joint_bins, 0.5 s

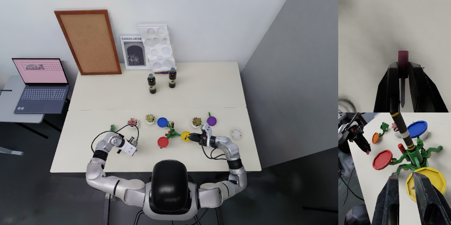R joints -28 -55 -1 -14 66 59 42, 284 -93 161, 29 89 -34, 79 -42 -44, 17. L joints -45 82 -51 15 -15 -38 -72, 233 215 60, -8 -46 -88, -83 52 -20, 10. Camera -9 14 1030, 44 1 -90, 3 -100 1

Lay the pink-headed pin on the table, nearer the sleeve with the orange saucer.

128 128 128 128 128 128 128 51 139 129 121 144 119 125 119 0
